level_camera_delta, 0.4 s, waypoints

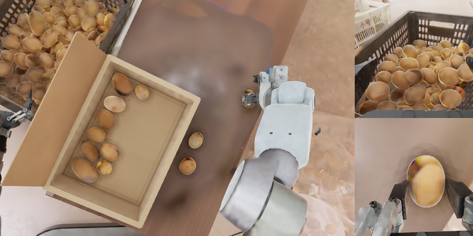R 367 981 83, 0 100 8, 100 -1 2, 42. L -362 898 106, 16 27 95, 99 0 -17, 101. Camera 1000, 12 99 2, 99 -12 0

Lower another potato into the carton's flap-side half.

R499485501500499500488
